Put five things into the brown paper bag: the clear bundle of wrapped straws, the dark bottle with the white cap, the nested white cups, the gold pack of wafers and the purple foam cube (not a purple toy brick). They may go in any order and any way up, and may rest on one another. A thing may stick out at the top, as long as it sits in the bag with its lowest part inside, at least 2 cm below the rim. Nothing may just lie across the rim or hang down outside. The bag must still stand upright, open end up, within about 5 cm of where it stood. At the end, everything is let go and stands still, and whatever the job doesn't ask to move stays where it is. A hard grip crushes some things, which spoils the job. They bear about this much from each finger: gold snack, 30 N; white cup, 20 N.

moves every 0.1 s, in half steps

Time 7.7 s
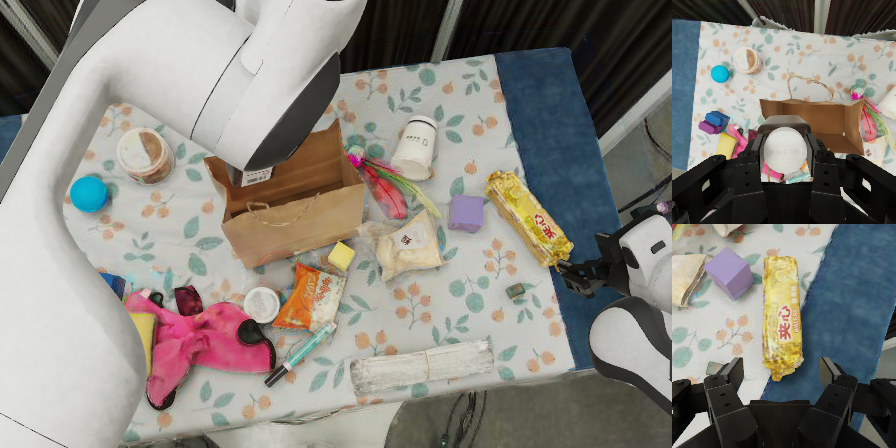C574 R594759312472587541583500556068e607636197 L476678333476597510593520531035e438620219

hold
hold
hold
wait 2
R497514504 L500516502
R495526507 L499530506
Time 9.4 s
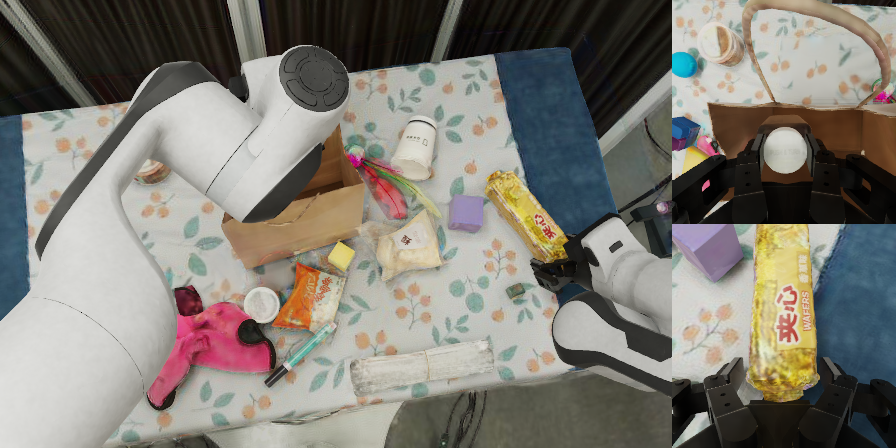C574 R590781317472587541582500557068e614646221 L473725333476597509593520530035e437622227

L494584501
L496574499
L498552500
L496540499
L498530500
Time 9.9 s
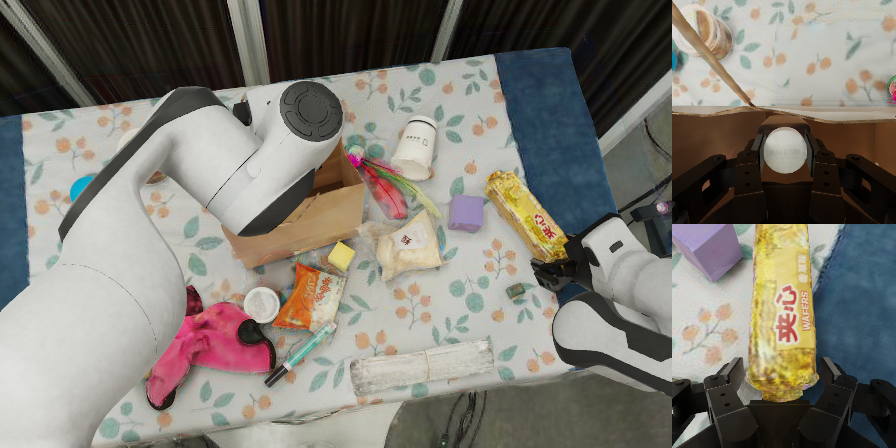C574 R591781317472587541582500557068e614646221 L472741333476597509593520530035e437625233

L498530500
L500518500
L498506500
hold
hold
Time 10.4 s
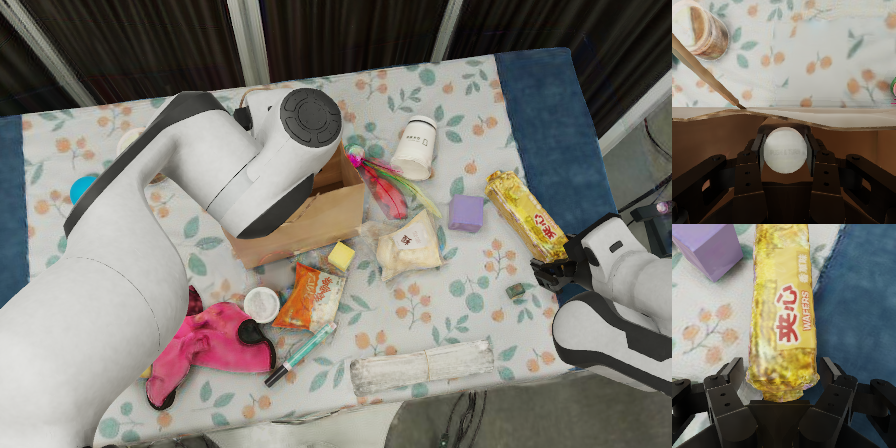C574 R590781317472587541582500557068e614646221 L472744333476597510593520531035e437626235

hold
hold
hold
hold
hold
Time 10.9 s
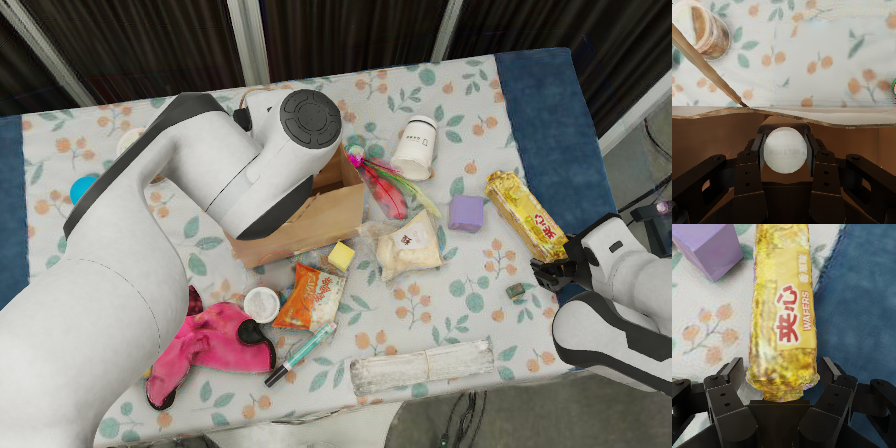C574 R590781317471587541582500557068e614646221 L472744333476597510593520531035e437626234

hold
hold
R500500500500498500473 L502500500500500500514
R500500500500498500473 L500500500500500500513
R500500500500500500477 L500500500500500500513
R500500498500500500486 L500500502500500500507
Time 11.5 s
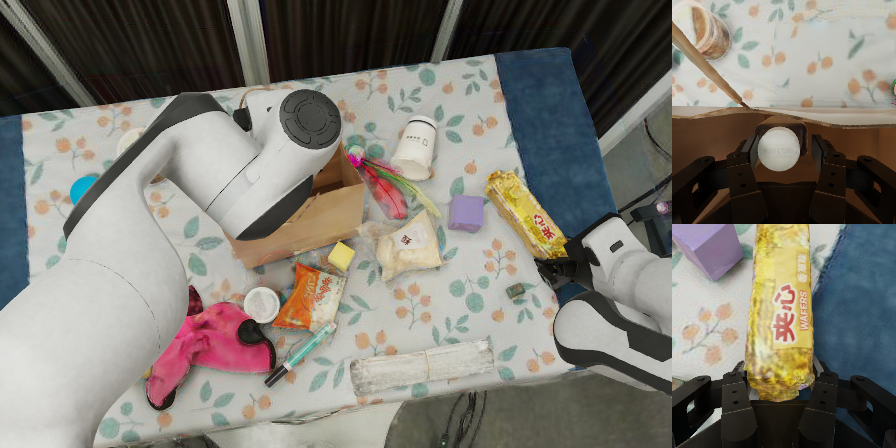C574 R591781317471587541582500558043e614646220 L472744333476597510593520531048e437626234

R500500500500500500495 L504484501
L506464499
L509428495
L509406491
R498482502 L513392492
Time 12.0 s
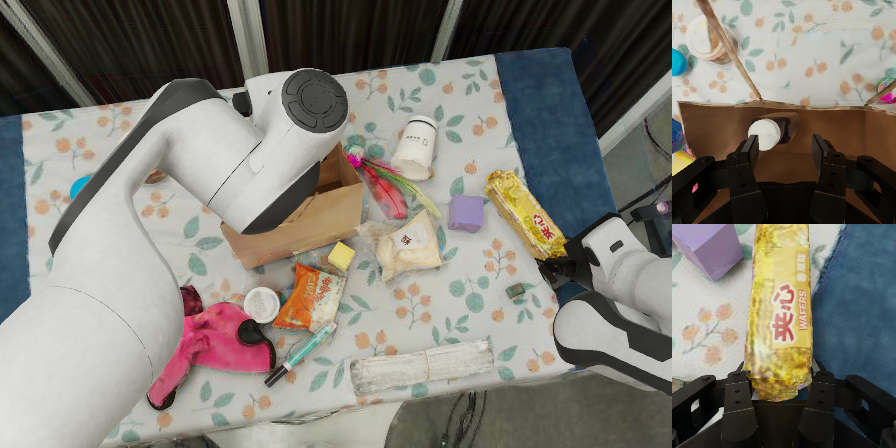C574 R590780317471587541582500558041e614645219 L474728332476597511593520531048e437622227

R495466505 L513390492
R493432509 L480408475496500497500
R492414511 L444426457497500493500
R490398513 L399464435496500489500
R490396513 L384490429496500489500
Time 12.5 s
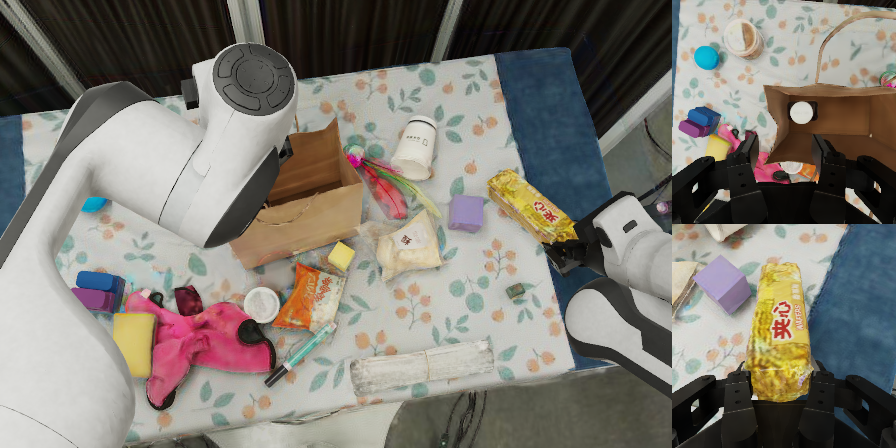C574 R589762321471587541582500558041e608638210 L461709323480598508594516531048e435617208

R488402512 L380504426494500487500
R488412510 L384500429496500487500
R491432509 L384492427496500487500
R491446507 L382494427496500489500
R481440507498502500500 L384498427494500487500
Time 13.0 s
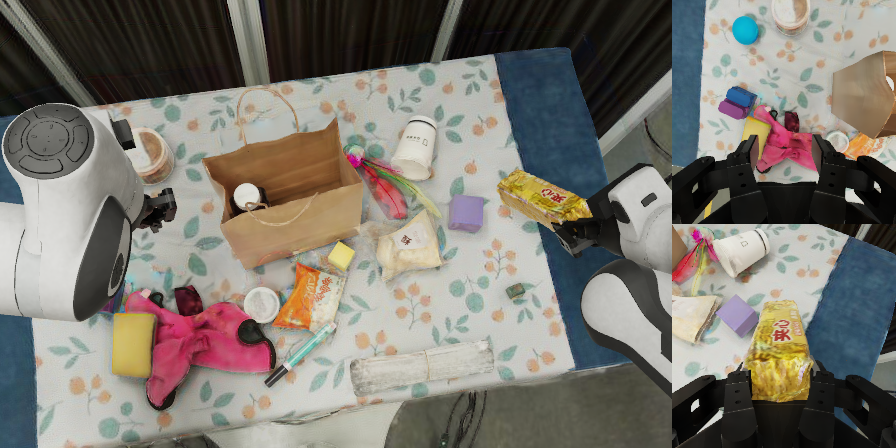C574 R586743323472587541582500557041e602632199 L430708304491600503595507531048e432617186

R468424509496502499500e477488466 L384496429494500487500
R443406505491506494500e459476465 L399494437496500489500
R427400503487508492500 L411494446497500491500
R411396498485508490500 L439498462497500495500
R413398500485508490500 L454500470497500495500
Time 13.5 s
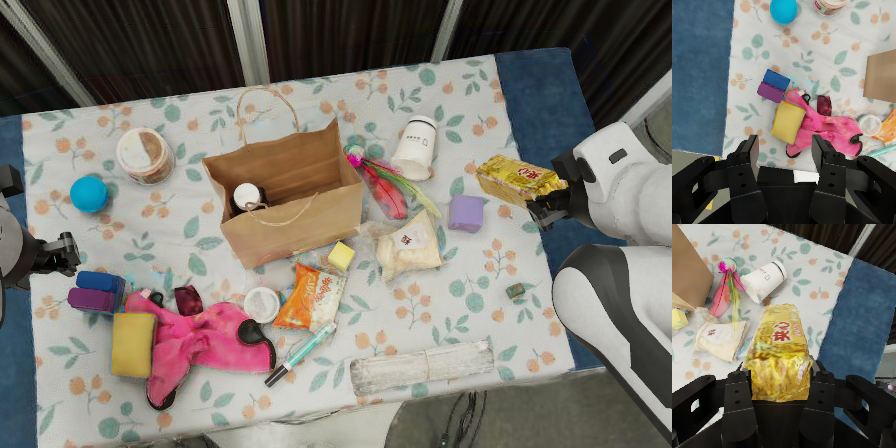C574 R569719324479592534585500553041e592627192 L407707291500600500595500532048e431619175

R415396501485510492500 L480500487
R415396501485510492500 L493500495
R413396500485508492500
R413396502485508492500
R404402505483510491500
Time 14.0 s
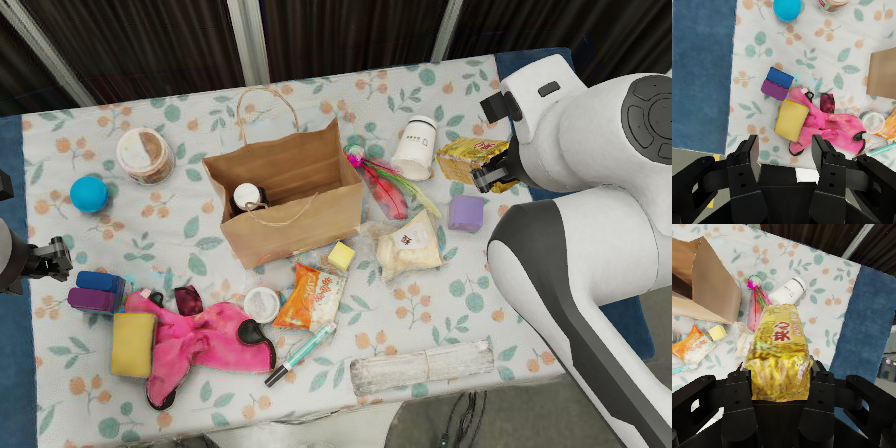C574 R546693324489597524589499546041e582622194 L406707290501600500595499532048e431619175

R398410504483510491500
R386428506481510491500
R377440507481510493500
R371460510481508493500
R367472511483508493500
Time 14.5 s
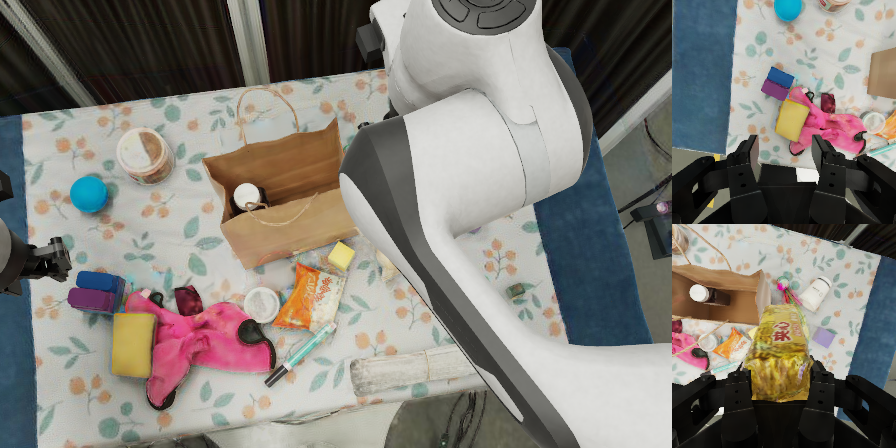C574 R516678326498600509592498538041e564617209 L406707289500600500595500532048e431619175

R367494509483508495500
R367504511485508496500
R383508510486508496500
R399504508486506496500
R429498503490504498500
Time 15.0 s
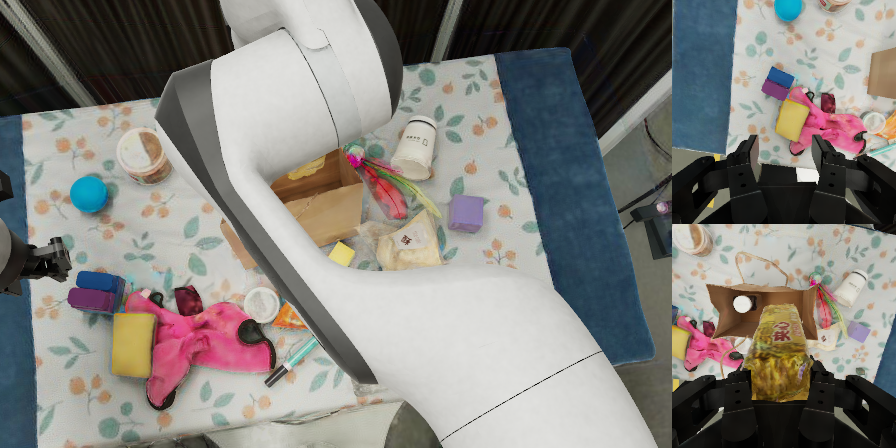C574 R487680328503600497595498532041e541619223 L406707289500600500595500532048e431619175

R449498504492502499500
R474498500
R488498498
hold
hold
